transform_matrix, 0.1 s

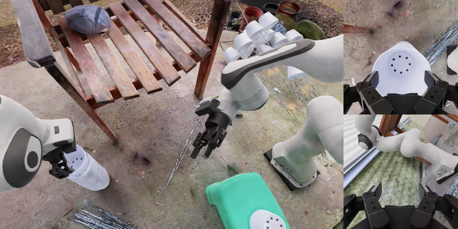R 136 -7 366, -52 85 0, 41 25 -88, 65. L 322 379 352, -1 0 -100, -99 13 1, 80. Camera 18 156 969, 42 -22 -88, -45 -89 0
right matrix: 0.750 0.406 -0.522 0.136 0.458 0.250 0.853 -0.007 0.477 -0.879 0.002 0.366; gripper: 0.065
left matrix: -0.126 -0.992 -0.006 0.322 -0.992 0.126 -0.005 0.379 0.005 0.005 -1.000 0.352; gripper: 0.080

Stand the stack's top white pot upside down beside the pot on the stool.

right gripper: 0.085
left matrix: -0.116 -0.993 -0.006 0.298 -0.993 0.116 -0.004 0.367 0.005 0.006 -1.000 0.392
